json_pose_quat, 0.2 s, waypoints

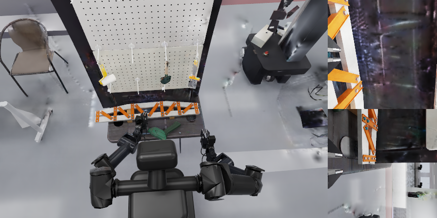R 416 -333 116, 96 2 -26, 2 -100 0, 19. L 589 90 103, 94 -25 -24, -26 -97 0, 9. Camera -129 -26 1452, 49 -2 -87, -5 -100 -1
{"right": {"position": [0.416, -0.333, 0.116], "rotation": [0.008, -0.794, -0.009, -0.607], "gripper": 0.019}, "left": {"position": [0.589, 0.090, 0.103], "rotation": [0.077, 0.782, -0.103, 0.610], "gripper": 0.009}}

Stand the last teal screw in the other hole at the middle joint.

{"right": {"gripper": 0.020}, "left": {"position": [0.590, 0.090, 0.099], "rotation": [0.071, 0.774, -0.091, 0.622], "gripper": 0.000}}
